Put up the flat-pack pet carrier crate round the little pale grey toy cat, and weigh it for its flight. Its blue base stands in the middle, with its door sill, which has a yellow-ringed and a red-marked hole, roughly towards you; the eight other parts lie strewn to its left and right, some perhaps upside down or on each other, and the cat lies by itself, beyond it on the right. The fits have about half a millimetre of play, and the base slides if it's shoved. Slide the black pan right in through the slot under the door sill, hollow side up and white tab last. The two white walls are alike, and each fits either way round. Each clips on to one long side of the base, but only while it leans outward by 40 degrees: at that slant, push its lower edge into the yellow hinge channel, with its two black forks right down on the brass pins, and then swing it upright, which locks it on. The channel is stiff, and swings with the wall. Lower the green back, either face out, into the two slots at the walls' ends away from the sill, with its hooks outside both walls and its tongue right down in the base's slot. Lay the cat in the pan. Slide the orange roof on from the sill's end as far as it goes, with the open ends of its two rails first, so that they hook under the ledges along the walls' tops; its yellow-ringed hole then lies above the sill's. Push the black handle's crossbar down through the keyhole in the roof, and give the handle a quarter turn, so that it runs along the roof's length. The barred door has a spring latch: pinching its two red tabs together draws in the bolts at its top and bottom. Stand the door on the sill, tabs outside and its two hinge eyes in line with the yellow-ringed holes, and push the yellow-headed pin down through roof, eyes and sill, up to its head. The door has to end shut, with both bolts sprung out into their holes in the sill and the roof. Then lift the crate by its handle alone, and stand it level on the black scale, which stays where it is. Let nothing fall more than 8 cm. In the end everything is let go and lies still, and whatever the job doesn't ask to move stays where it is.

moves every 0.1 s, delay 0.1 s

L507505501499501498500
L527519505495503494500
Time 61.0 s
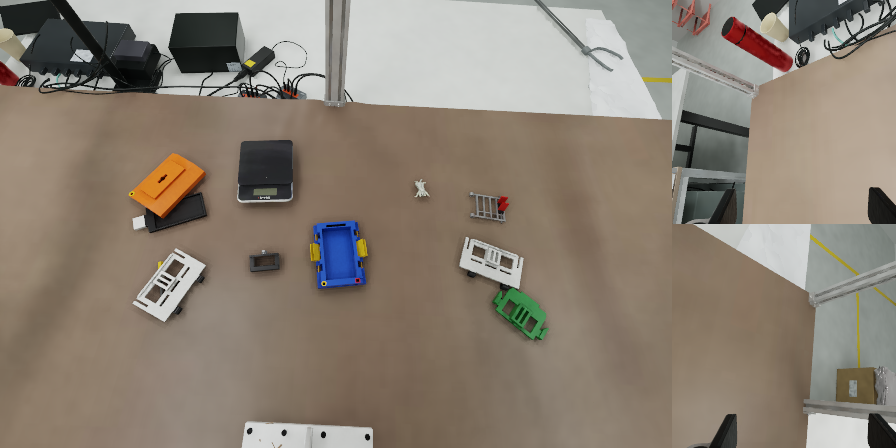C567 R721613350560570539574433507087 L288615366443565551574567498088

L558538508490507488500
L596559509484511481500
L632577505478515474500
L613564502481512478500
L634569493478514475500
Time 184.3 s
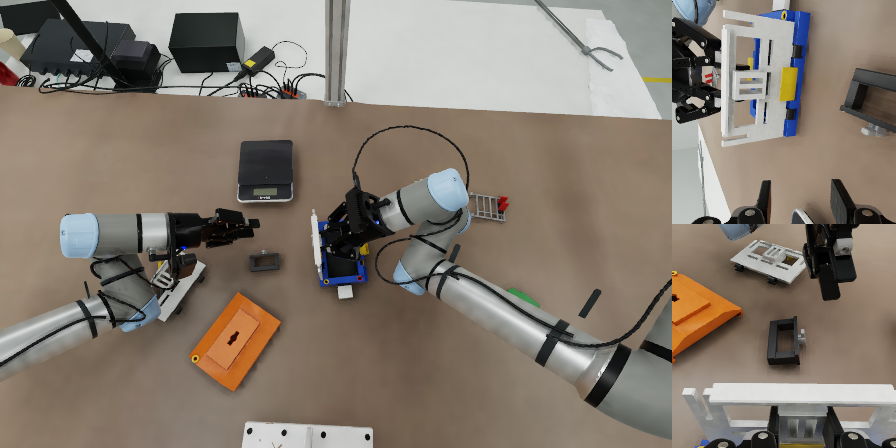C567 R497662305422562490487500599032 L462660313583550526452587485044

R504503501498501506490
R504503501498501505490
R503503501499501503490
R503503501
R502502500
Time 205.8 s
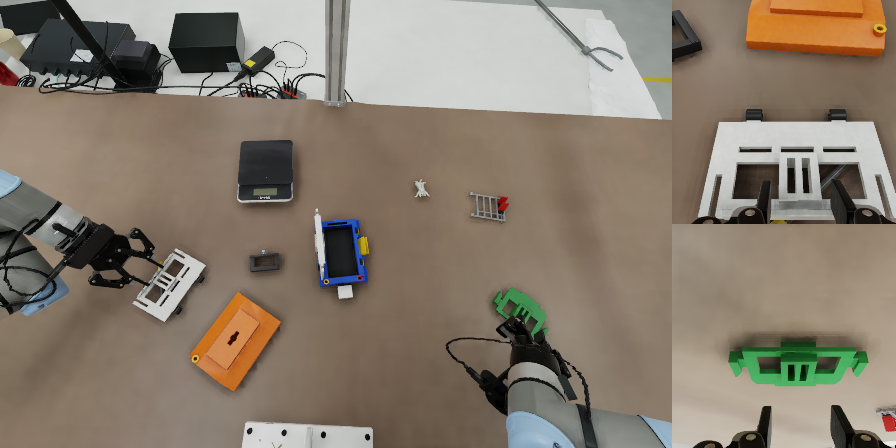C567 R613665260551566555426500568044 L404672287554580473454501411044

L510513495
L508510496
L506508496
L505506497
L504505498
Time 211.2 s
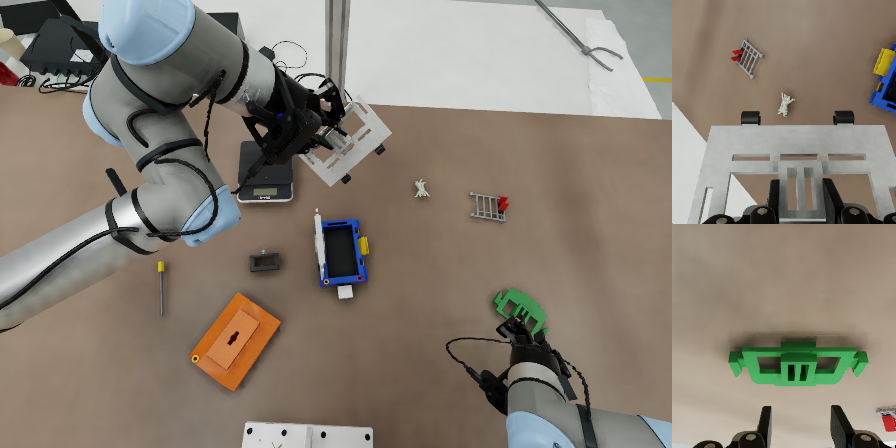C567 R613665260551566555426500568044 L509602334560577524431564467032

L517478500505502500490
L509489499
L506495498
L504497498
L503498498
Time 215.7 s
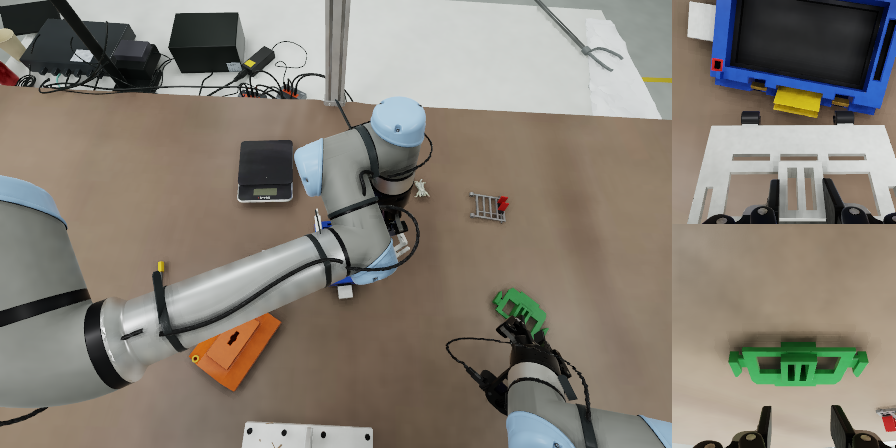C567 R613665260551566555426500568044 L538658314511599489473513595032

L500504496499504501490
L500502498
hold
hold
hold
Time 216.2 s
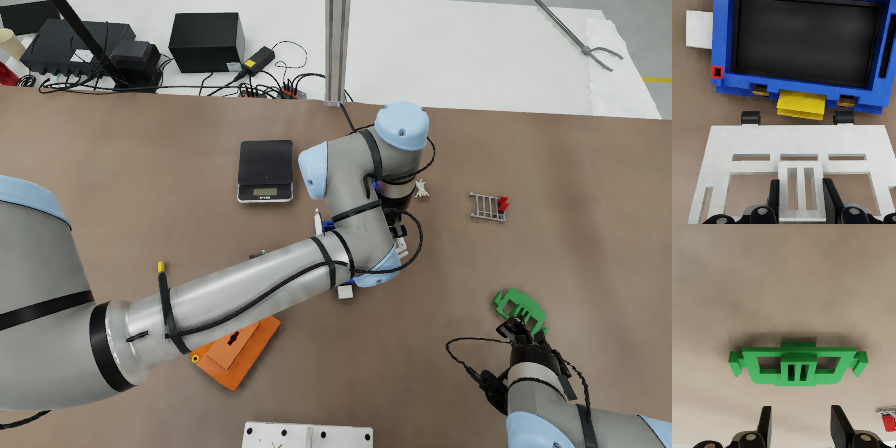C567 R613665260551566555426500568044 L538659313510599488477514596032

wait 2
L499502500
L498503501
L497504501
L496505501
L496505501
L495505501
L495505501
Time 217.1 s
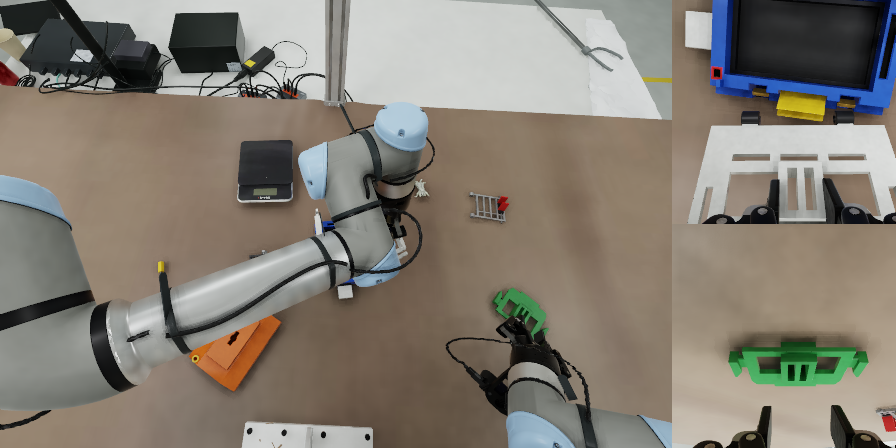C567 R613665260551566555426500568044 L538660313510599488478514596032

L496504501
L496503501
L497503502
L497503502
L497502502
L497502503
L497502503
L497502503
L497502503
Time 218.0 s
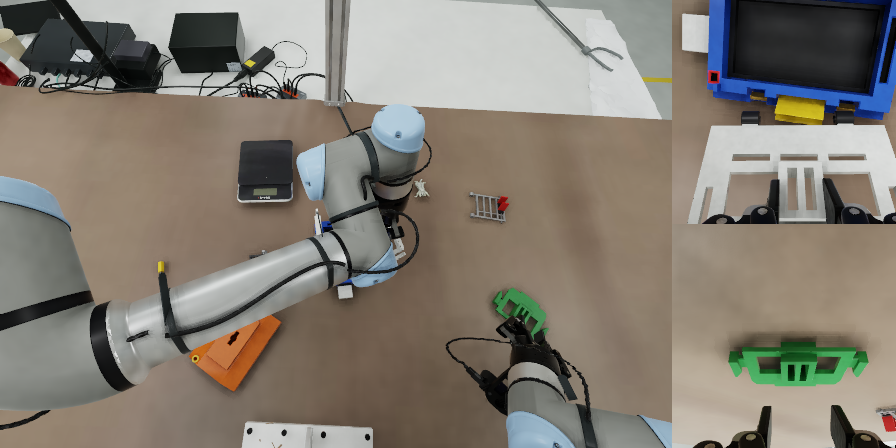C567 R613665260551566555426500568044 L537661313510599488478514596032

L497502503
L497502503
L496502502
L495502502
L495503500502501500490
L496503499503502500490
L496503498504503500490
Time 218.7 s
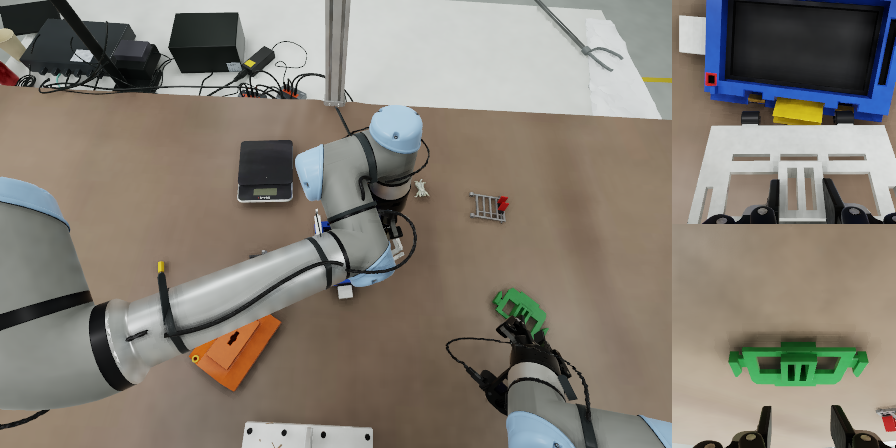C567 R613665260551566555426500568044 L536662313510599488478514597032

L496504496505504501490
L497503496504503501490
L497503496504503501490
L497503496503503501490
L498503496503503501490
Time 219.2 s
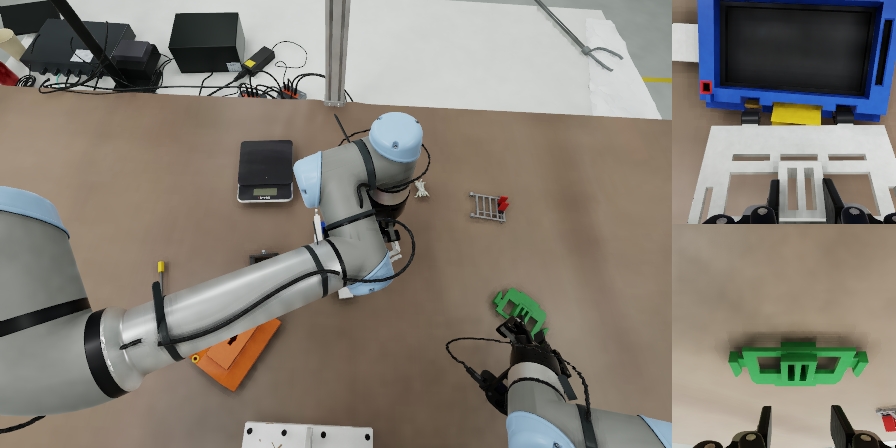C567 R613665260551566555426500568044 L536662312509599492481510598032

L498503496503503500490
L497504496503503500490
L497504496503503500490
L497503497503502501490
L498503497503502501490
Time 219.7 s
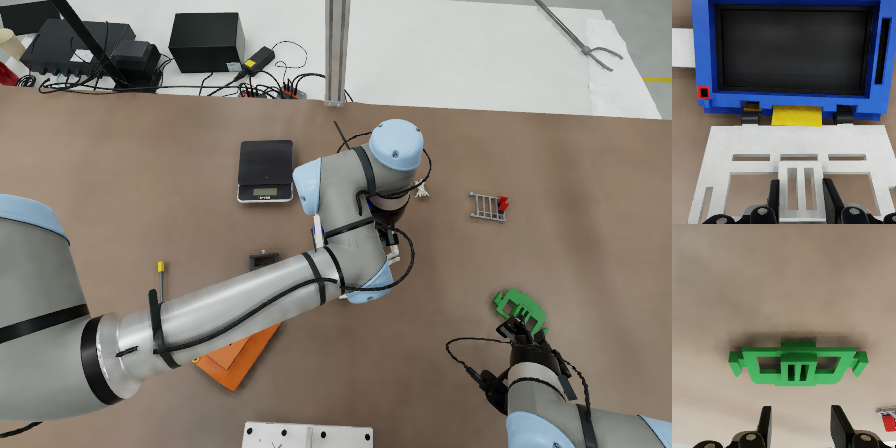C567 R613665260551566555426500568044 L535663312509599495484507599032

L498503497503502501490
L498503496503503501490
L497503496503503501490
L497504496503503500490
L497504496503503500490
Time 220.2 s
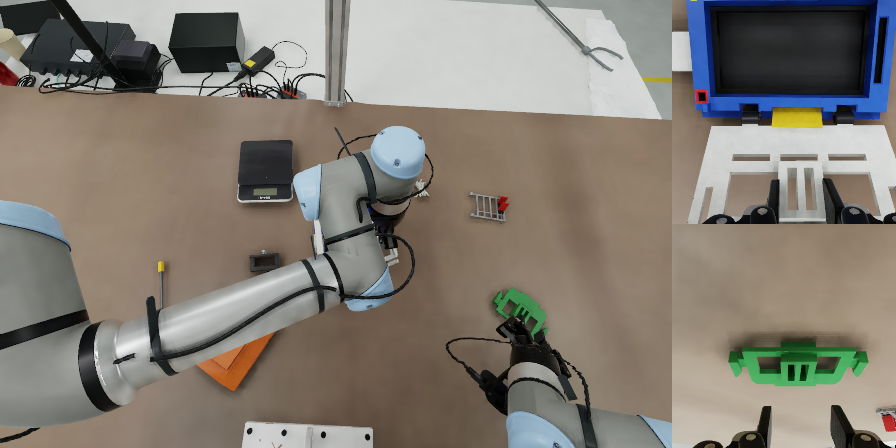C567 R613665260551566555426500568044 L535663311508600498487503599032

L497503497503502500490
L498503497
L498503498
L498502499
L498502499
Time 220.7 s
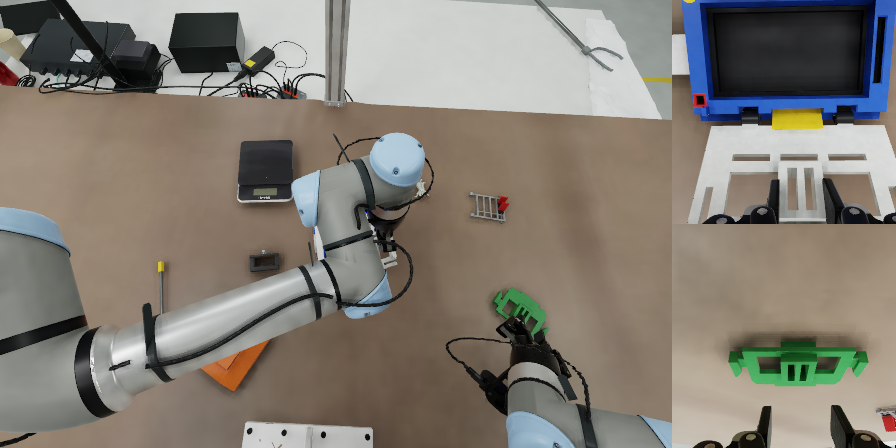C567 R613665260551566555426500568044 L535663310508600500489501599032

L498502499
L498502499
L498502499
L498502499
L498502499
L499502499
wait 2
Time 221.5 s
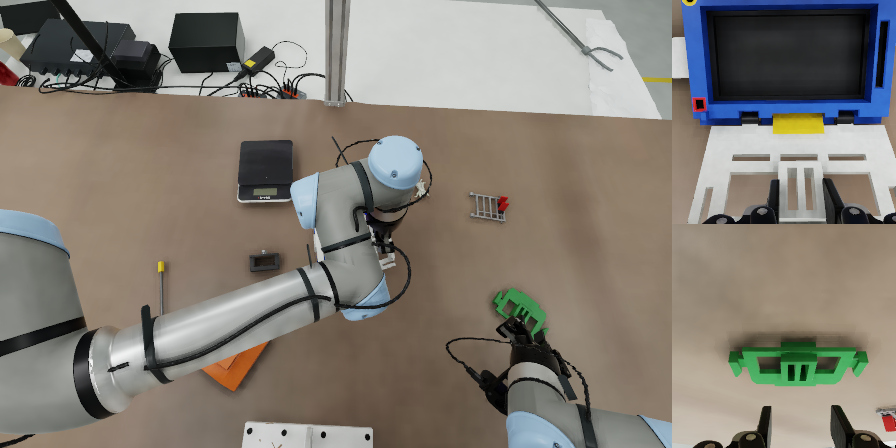C567 R613665260551566555426500568044 L534664310507600500489500599032

L502499500
L502499500
L500500500499500501490
L499501501
L499501501
L499501501
hold
L499501501
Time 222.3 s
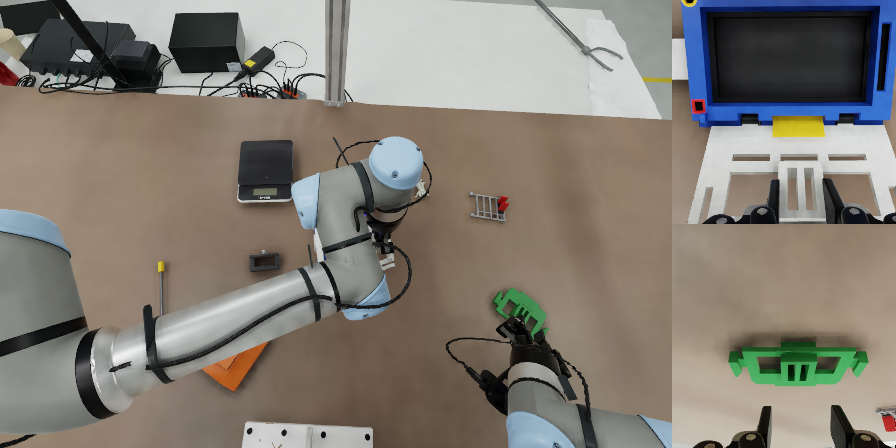C567 R613665260551566555426500568044 L534665310507600500489501599032

L498501501
L498500501500500498490
L495498501501499492490
L492495500502499485490
L488494500503499479490
L485493500503500476490
L487494500502500480490
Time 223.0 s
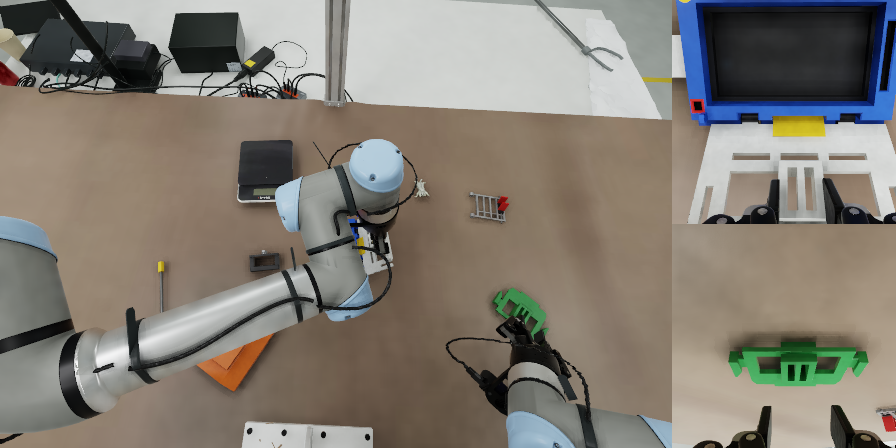C567 R613665260551566555426500568044 L533664309517598501488501599032

L486494500502500480490
L486495500502500480490
L487495500502500481490
L487496500502500481490
L487497500502500482490
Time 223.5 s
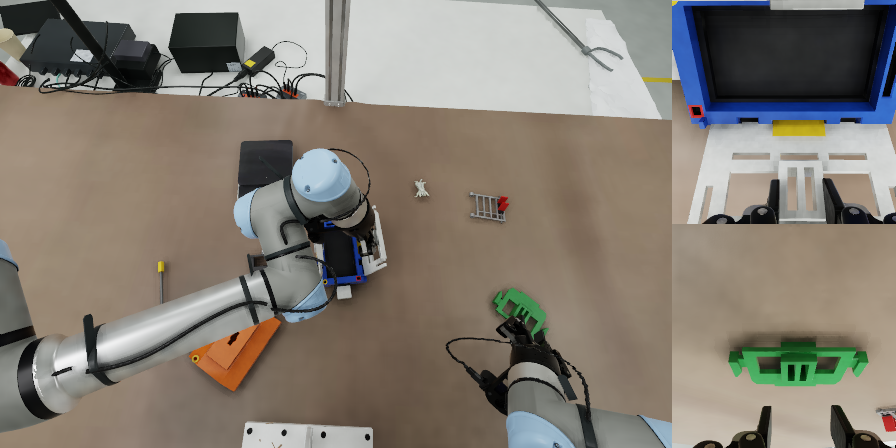C567 R613665260551566555426500568044 L530663309538592504489501599032

L488497500502500483490
L489498501502499485490
L489498501502499486490
L490499501501499487490
L491499501501500488490
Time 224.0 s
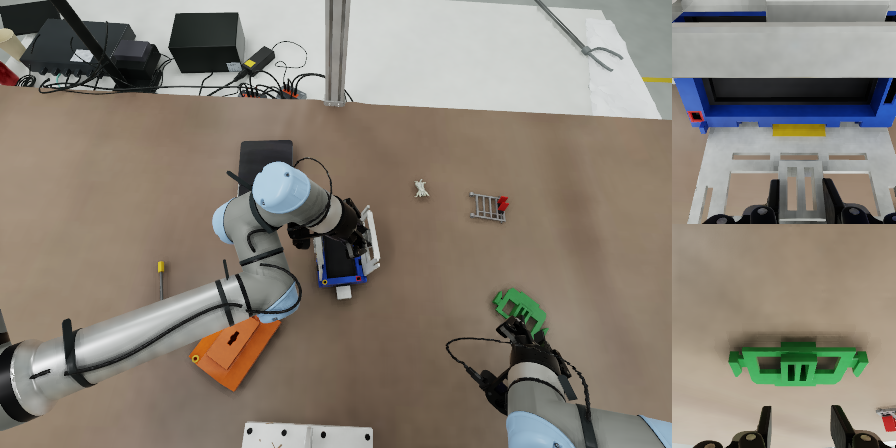C567 R613665260551566555426500568044 L527662308554584506489501599032

L492499501501500489490
L492499501501500491490
L493500501501500492490
L494500502501500493490
L494500502501500493490
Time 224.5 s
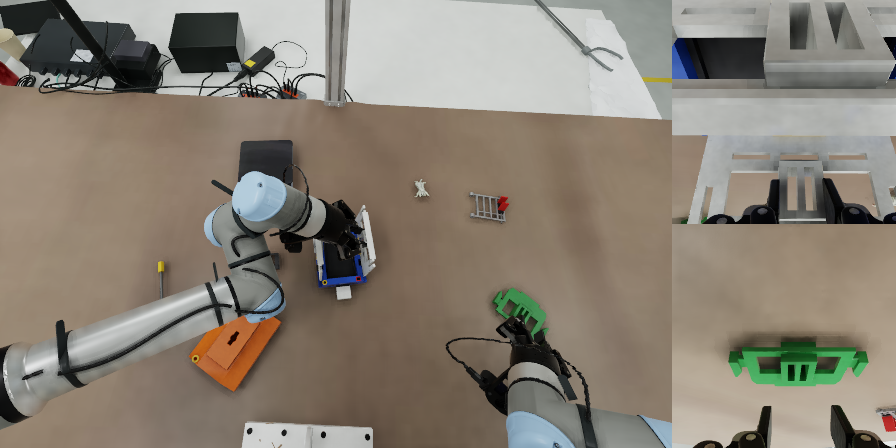C567 R613665260551566555426500568044 L525662308563578506489501599032

L494500502501500494490
L494500502501500494490
L494500502501499494490
L494500502501499494490
L494500502501499494490
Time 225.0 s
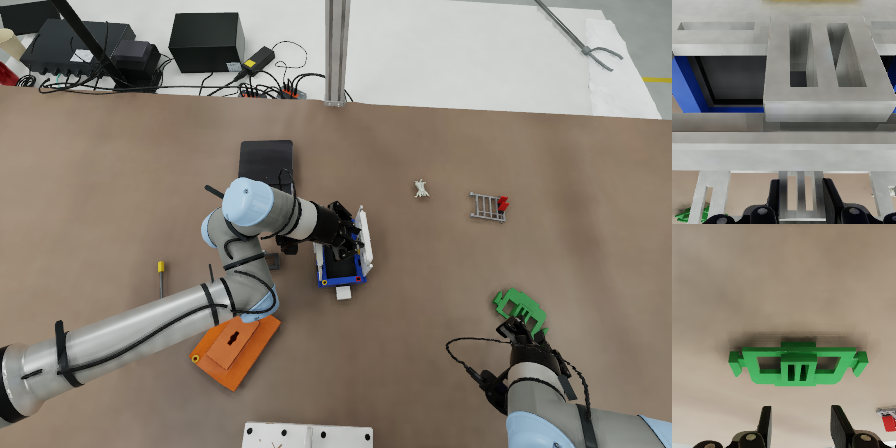C567 R613665260551566555426500568044 L524662308568573507489501599032

L495500502501500494490
L495500501501500494490
L495500501501500493490
L495500501501500494490
L496500501501500496490
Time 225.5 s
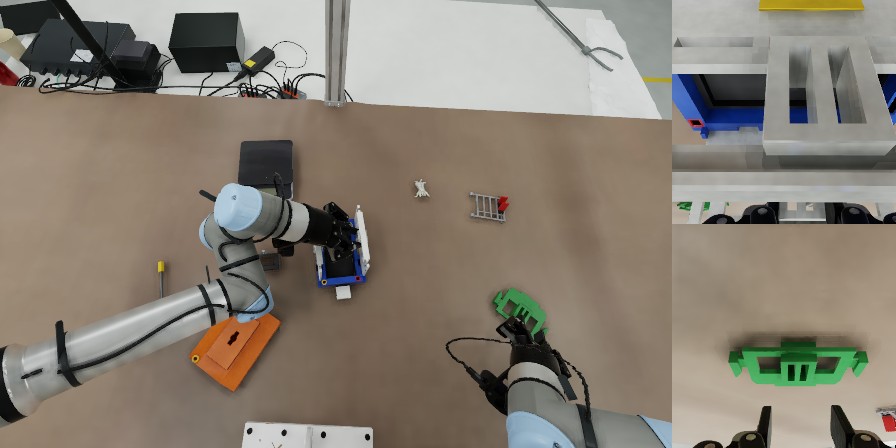C567 R613665260551566555426500568044 L522662308573568508489501599032

L497500501
L498500501
hold
hold
hold
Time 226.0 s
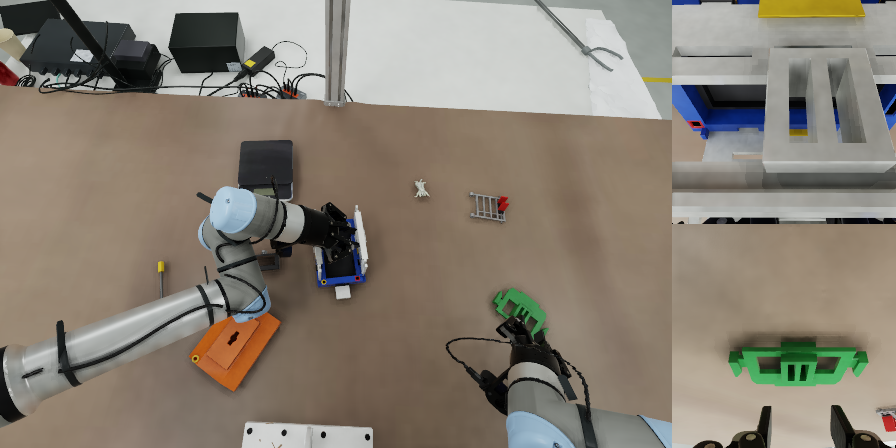C567 R613665260551566555426500568044 L522662308574566508489500599032

hold
L500500501500500500514
L500500501500500500512
L495496501500500500512
L491492500500500500512
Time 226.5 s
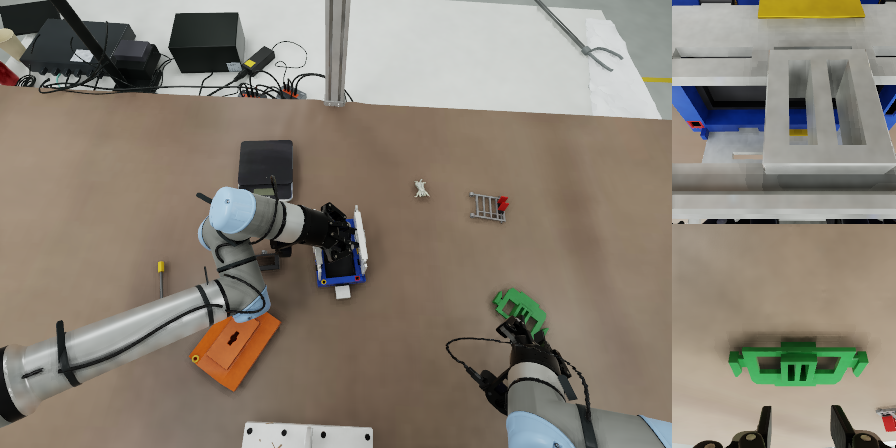C567 R613665260551566555426500568044 L522662308575566508489500599034

L487488500500500500508
L485485499
L483483499
L483483499
L487487499
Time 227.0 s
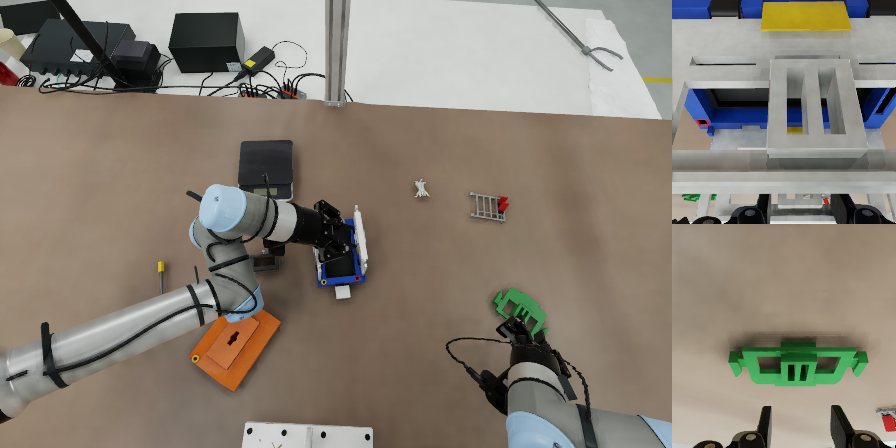C567 R613665260551566555426500568044 L518659308575566508489500599044

L491491500
L495494500
L498496500
L499497501
L500498501
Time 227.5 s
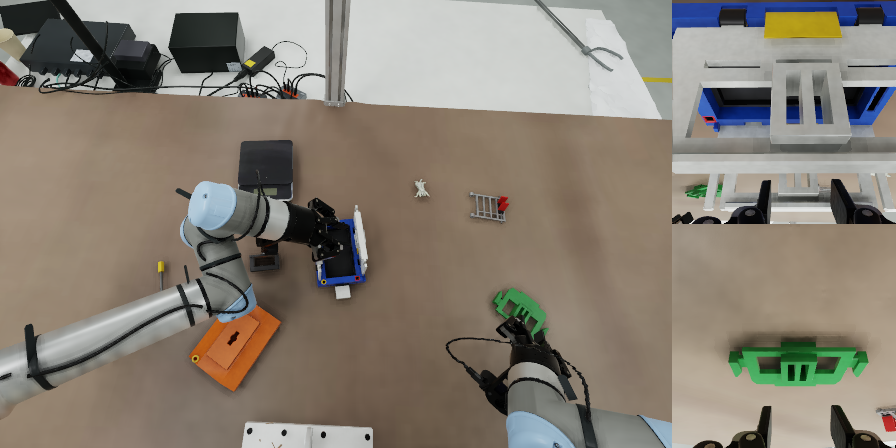C567 R613665260551566555426500568044 L515657308575566508489500599044

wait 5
R501506502501500499500
R503511503502500498500
R504517505503500497500
R504518505503500497500
R504519505504500497500
R504520505504500496500
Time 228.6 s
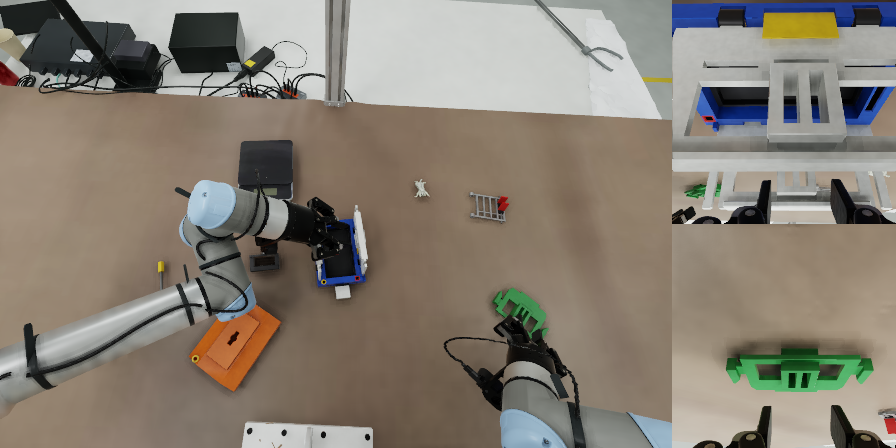C567 R614668261552564556426500568044 L515656308574566508489500599044

R504521505504500496500
R504520505504500496500
R505518506503500497500
R506515507
R507513508
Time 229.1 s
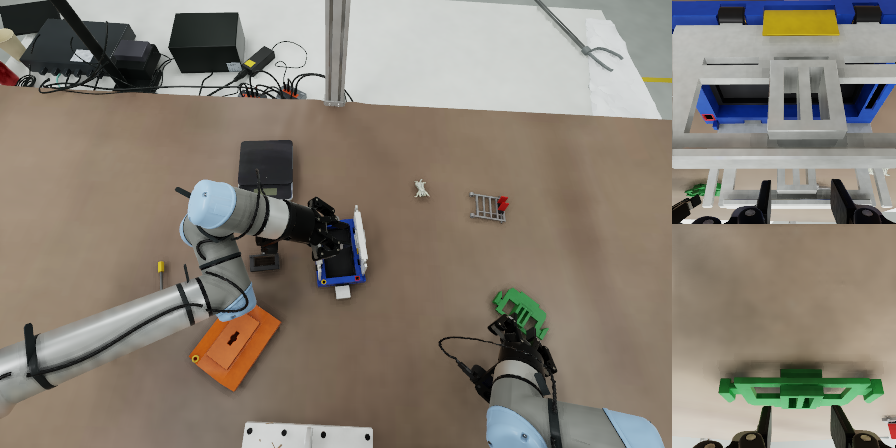C567 R616674263555560559427500568044 L515656308575566508489500599044

R508511510
R506508508
R505506507
R504504505
R503503504
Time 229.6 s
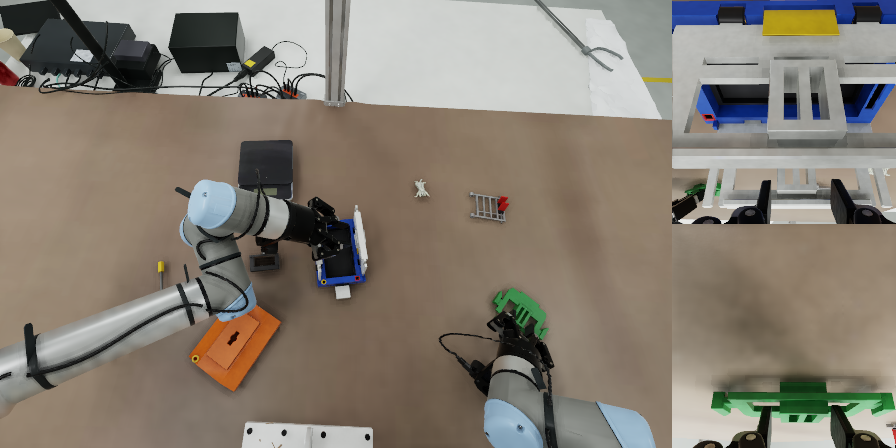C567 R618677265555559559427500568044 L515656308575566508489500599044

R502502503
R502502502500500500460
R501501502500500500460
R501501501500500500460
hold
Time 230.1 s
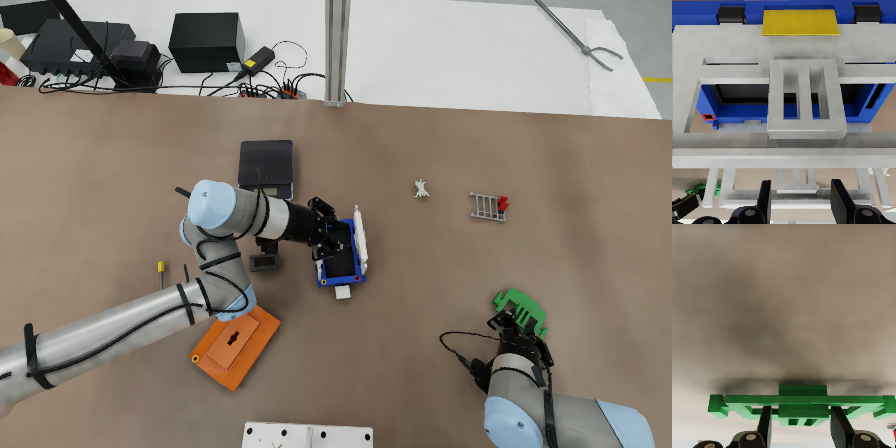C567 R618678266555559559426500568040 L515656308575566508489500599044

R501500501500500500464
R501500501500500500468
R501500501500501500468
R501500500500501500468
hold
hold
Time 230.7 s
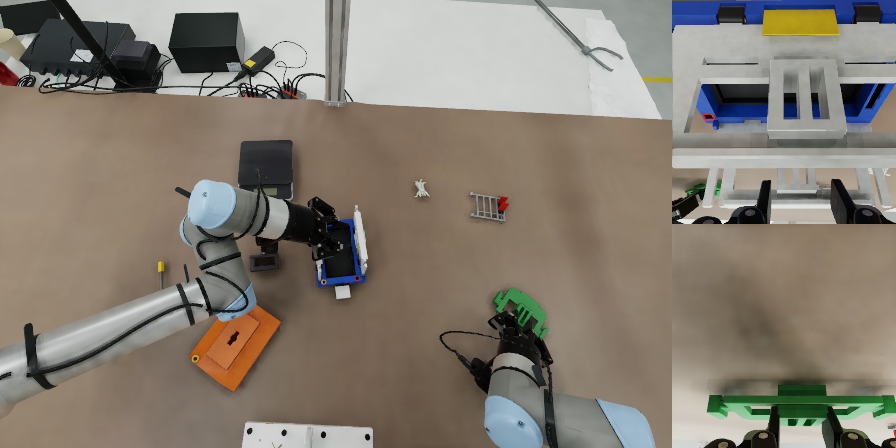C567 R618678266555559559427500568032 L515656308575566508489500599044

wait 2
R500494501
R500488501
R500485501
R500481500
R501479500
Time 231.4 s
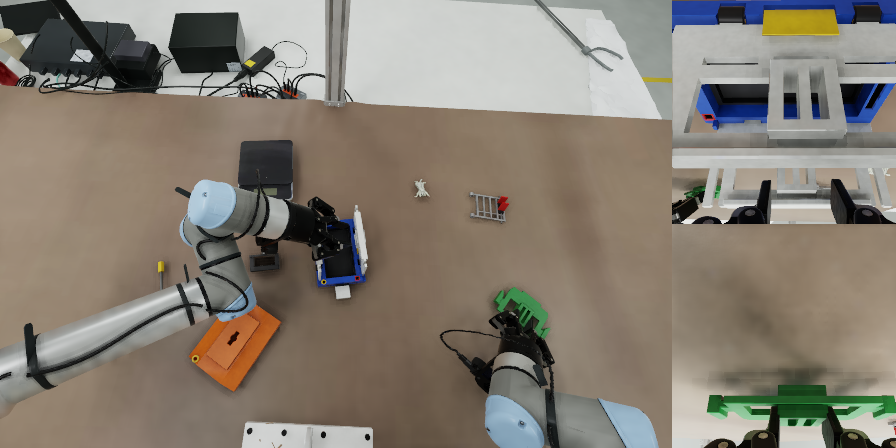C567 R618676266555559559427500569032 L515656308575566508489500599044

R501480500
R501485500
R501490500
R501494500
R501497500
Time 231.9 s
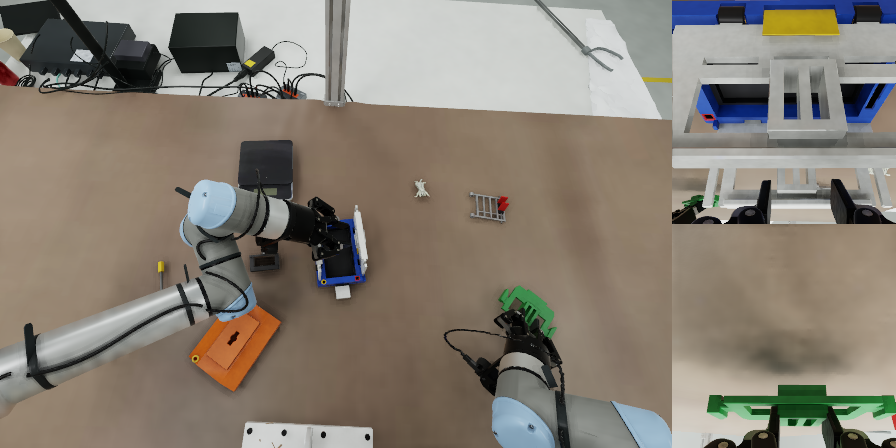C567 R618671266555559559427500569032 L515656308575566508489500599044

hold
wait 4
L499499500
L499497501502503499500
L498494503506508498500
L497489506510514497500
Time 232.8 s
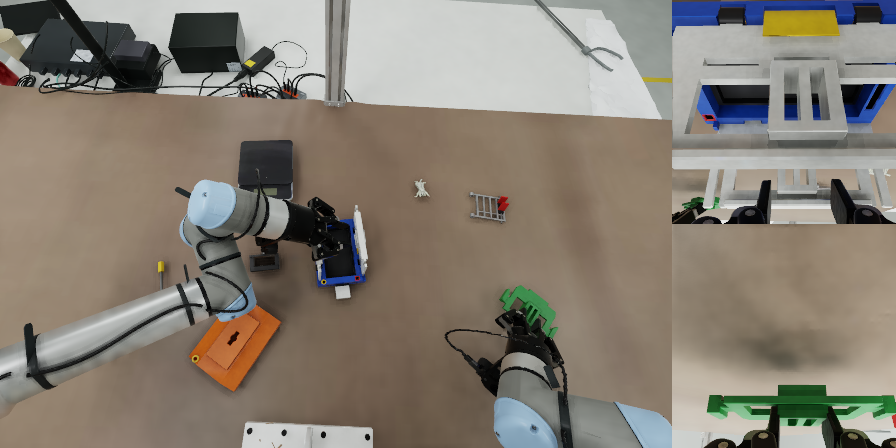C567 R618670266555559559427500568032 L515656308575566508490500599044

L494484510515519496500
L493478512520525495500
L490474513524530493500
L486471514528534492500
L481468514532537491500
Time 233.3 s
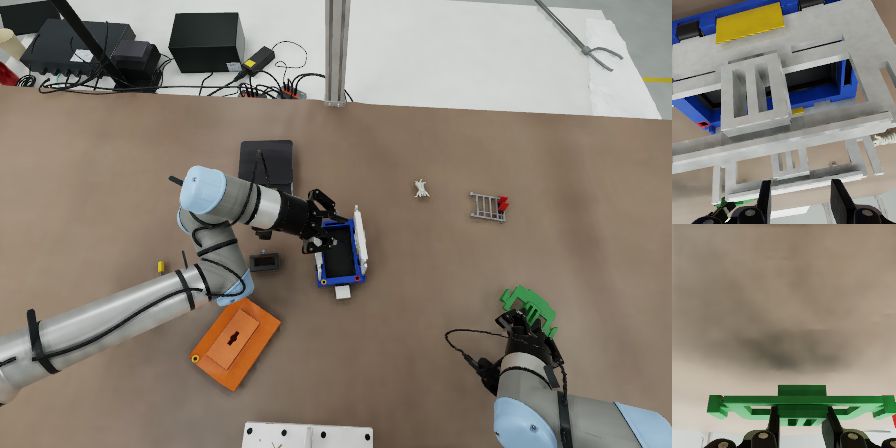C567 R619671266555559559427500568032 L513652310578562502511484598044

L477466514535539490500
L472465513538541489500
L468464512540542487500
L463465511541543487500
L460466510542543486500
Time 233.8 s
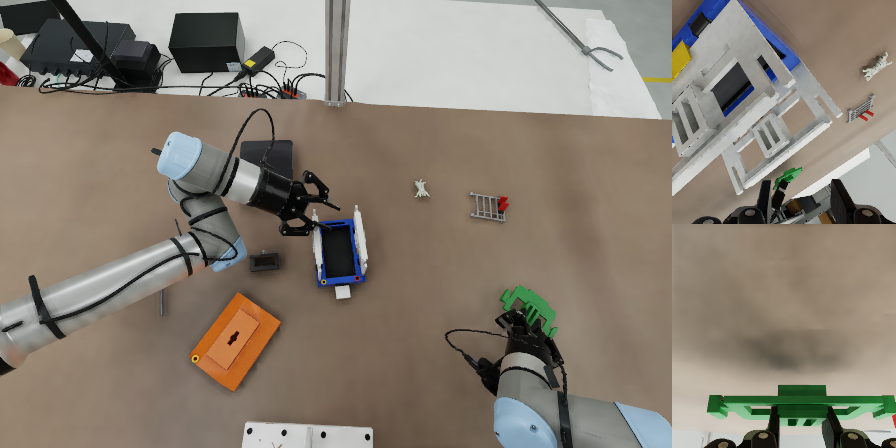C567 R619671266555559559427500568032 L506643313583555489544449574044

L457468509542542486500
L455470508541540486500
L455472507538538486500
L456475506535534487500
L459479505532531488500
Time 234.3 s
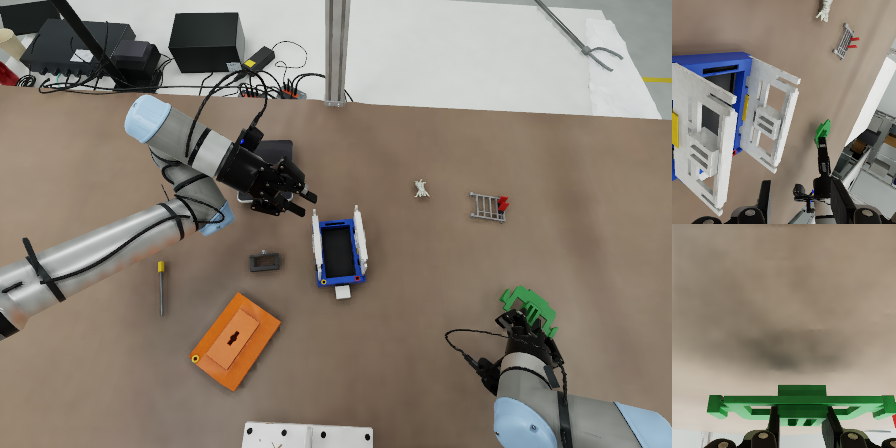C567 R619671266555559559427500568032 L493634315583551476556420523044

L464482504527526489500
L470486504522521491500
L478490503516516493500
L486493503511510496500
L492495502506506498500
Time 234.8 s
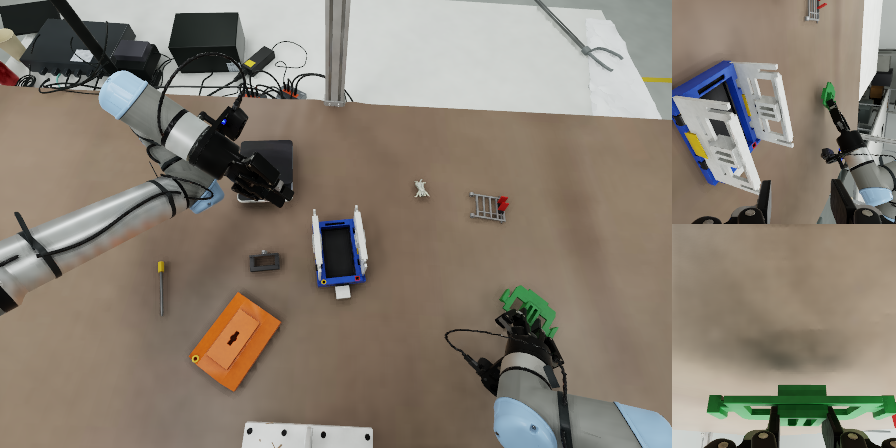C567 R618670266555559559427500568032 L483629316580550467548413487044

L496496502504503499500
L498497502
L499497502
L499498502
L499498502
